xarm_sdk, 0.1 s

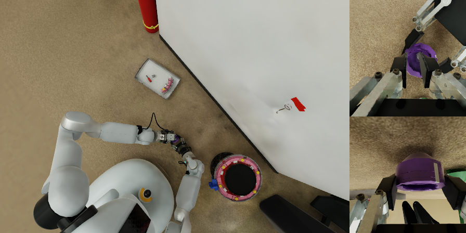R 328 110 25, 4 74 -67, -100 5 0, 58. L 337 112 67, 37 -42 -83, -71 -70 3, 21. Camera 382 164 1267, 4 5 -100, 76 -65 0
right.set_servo_cartesian([328.1, 110.1, 24.7, 180.0, 48.2, -93.1])
right.set_gripper_position(505)
left.set_servo_cartesian([336.8, 112.1, 66.8, 177.9, -34.1, -44.4])
left.set_gripper_position(183)

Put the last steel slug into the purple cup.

right.set_gripper_position(392)
left.set_servo_cartesian([349.5, 143.1, 68.0, 176.2, -31.5, -36.0])
left.set_gripper_position(201)
